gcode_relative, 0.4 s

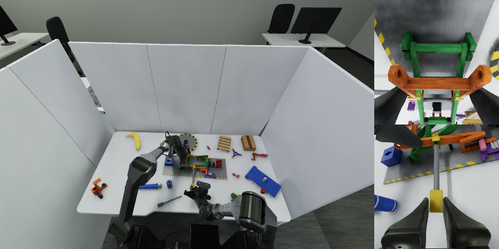R 234 2 52, 71 28 -65, 0 -92 -39, 19. L 413 41 64, -2 -41 -91, 100 -4 -1, 89. Camera -95 19 944, 68 4 -73, 5 -100 0

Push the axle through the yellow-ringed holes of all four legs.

T1 G91 G1 X9.6 Y-0.3 Z-0.3 A-0.1 B0.1 C-0.1 S6.8
T2 G91 G1 X0.0 Y0.0 Z0.0 A0.0 B0.0 C0.0 S76.0
